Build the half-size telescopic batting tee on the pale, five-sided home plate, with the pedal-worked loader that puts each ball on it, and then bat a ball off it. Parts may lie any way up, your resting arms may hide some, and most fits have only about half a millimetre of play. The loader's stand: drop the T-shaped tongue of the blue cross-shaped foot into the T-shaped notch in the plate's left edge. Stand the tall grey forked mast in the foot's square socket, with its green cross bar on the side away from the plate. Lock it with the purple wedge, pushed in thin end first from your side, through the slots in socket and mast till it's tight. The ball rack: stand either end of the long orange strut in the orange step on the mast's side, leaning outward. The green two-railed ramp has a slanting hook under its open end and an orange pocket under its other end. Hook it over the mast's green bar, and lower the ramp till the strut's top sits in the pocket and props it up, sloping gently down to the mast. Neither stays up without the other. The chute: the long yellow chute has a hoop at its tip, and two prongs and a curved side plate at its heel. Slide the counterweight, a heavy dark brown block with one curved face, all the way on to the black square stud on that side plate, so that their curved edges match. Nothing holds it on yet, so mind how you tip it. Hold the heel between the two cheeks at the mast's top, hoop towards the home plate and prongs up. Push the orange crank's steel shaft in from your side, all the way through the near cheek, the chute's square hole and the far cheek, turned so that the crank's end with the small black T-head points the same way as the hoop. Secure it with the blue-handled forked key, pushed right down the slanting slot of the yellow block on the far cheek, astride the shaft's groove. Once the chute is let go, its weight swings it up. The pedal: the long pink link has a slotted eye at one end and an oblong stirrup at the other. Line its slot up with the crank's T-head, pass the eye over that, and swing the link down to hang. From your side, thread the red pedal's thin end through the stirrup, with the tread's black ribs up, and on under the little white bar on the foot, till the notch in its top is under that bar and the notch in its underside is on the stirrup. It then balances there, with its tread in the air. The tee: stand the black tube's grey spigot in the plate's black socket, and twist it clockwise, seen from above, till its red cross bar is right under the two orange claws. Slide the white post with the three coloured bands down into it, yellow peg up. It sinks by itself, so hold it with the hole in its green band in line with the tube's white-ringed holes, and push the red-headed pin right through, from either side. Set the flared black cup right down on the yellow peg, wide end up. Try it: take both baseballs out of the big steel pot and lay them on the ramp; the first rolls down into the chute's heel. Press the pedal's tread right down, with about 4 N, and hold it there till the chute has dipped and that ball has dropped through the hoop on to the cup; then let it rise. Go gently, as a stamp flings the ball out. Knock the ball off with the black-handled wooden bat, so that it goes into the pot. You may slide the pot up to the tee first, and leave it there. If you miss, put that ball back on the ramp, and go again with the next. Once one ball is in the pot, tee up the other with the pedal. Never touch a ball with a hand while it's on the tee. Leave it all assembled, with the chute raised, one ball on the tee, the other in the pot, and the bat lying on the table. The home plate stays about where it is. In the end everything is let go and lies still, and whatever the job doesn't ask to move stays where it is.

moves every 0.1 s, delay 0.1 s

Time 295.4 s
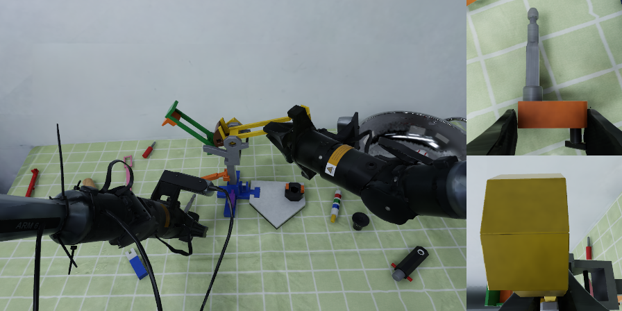C545 R511587352439519577525597495009 L466632333515586549594502466041

L499503499
L499503499
L499503499
L499502499
hold
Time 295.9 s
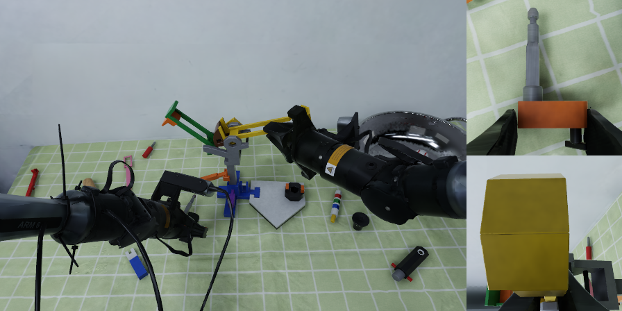C545 R511587352439519577525597495009 L466632333515586548594502466041

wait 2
L501500503
L502500506
L504500512
L505500516
L505500518
L504500519
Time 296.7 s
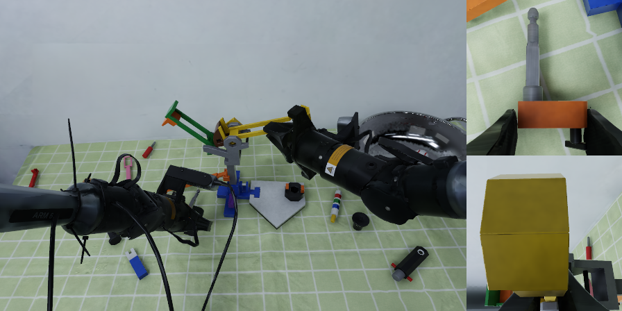C545 R511587352439519577525597495009 L469632338516586549594502466041

L502500517
L501501515
L495501510
L490501506
L487500502
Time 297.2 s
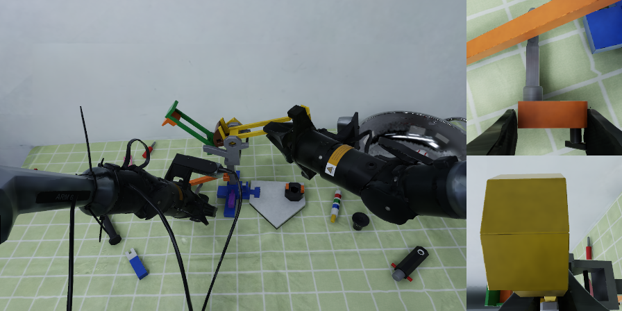C545 R511587352439519577525597495009 L470632344516586549594502466041

L486500501
L487498500
L487497499
L488495498498499501490
L488493497
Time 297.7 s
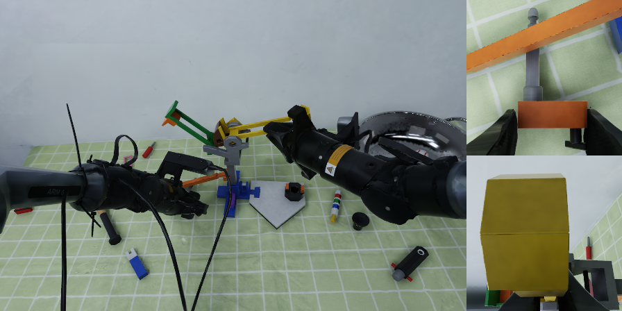C545 R511587352439519577525597495009 L465632346515586548594502466041

L489490497
L489488499
L490486499
L491485499
L493483500
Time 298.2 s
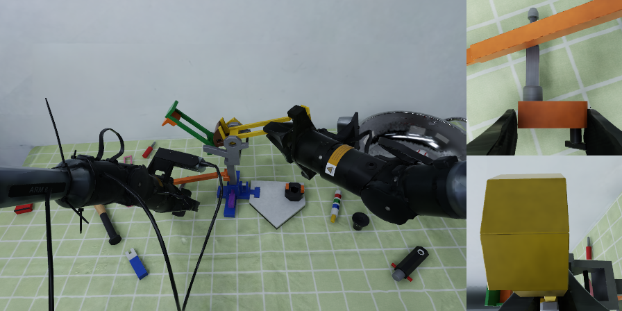C545 R511587352439519577525597495009 L461629346514587547594503466041

L495482500
L496481500
L497480500
L497483500
L498485500
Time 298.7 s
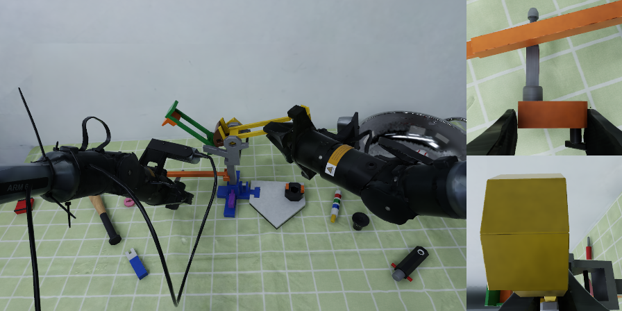C545 R511587352439519577525597495009 L459624346514587547594503467041

L498490499
L499493499
L499494499
L499495500
L499495500
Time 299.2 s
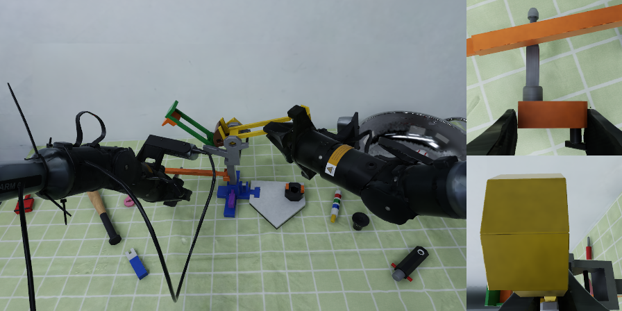C545 R511587352439519577525597495009 L459622346514587547594502467041

L500495500
L500496500
L500497500
hold
hold
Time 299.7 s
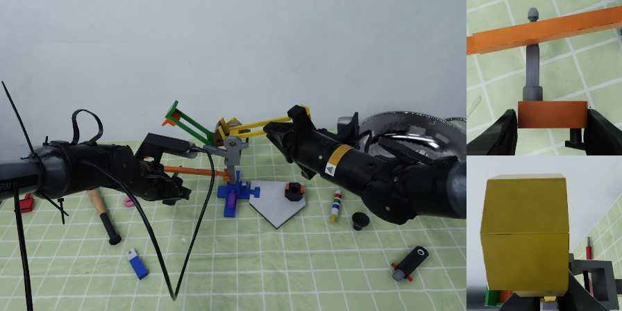C545 R511587352439519577525597495009 L459621346515587547594502467041

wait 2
L500498500
L501496500501499500490
L501493499503497499490
L501491499503496499490
L502490499504495499490
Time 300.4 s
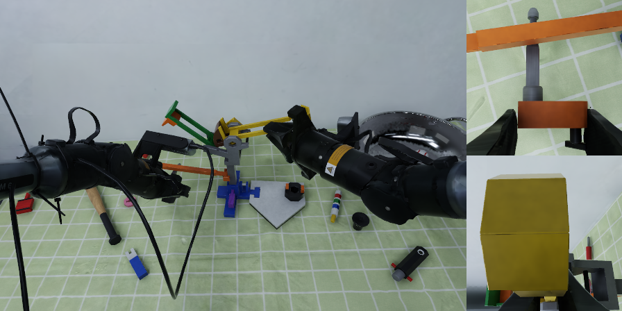C545 R511587352439519577525597495009 L459619346514587548595502468041

L503492498503495499490
L505492498503496499490
L506492498503497500490
L507492497503497500490
L508492497503497500490
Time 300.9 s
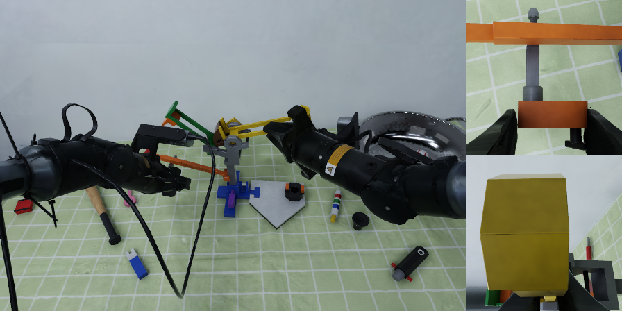C545 R511587352439519577525597495009 L459614347512584553597502476041

L508491497502497500490
L509490497501497500490
L510488497500497500490
L511486498
L511485498500498501490
